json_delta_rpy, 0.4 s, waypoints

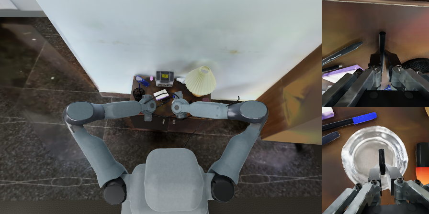R 514 -117 17, 42 -13 -90, 6 -98 17, 11. L 521 101 11, 41 0 -91, 1 100 0, 8. Camera 18 37 1114, 41 -1 -91, -1 -100 1

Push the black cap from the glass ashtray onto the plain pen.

{"right": {"position": {"x": -12.0, "y": 8.4, "z": 32.8}, "rotation": {"roll": 2.4, "pitch": 0.8, "yaw": -0.2}, "grip": 0.00}, "left": {"position": {"x": 0.2, "y": -10.0, "z": 36.5}, "rotation": {"roll": -3.4, "pitch": 0.0, "yaw": 0.1}, "grip": 0.00}}
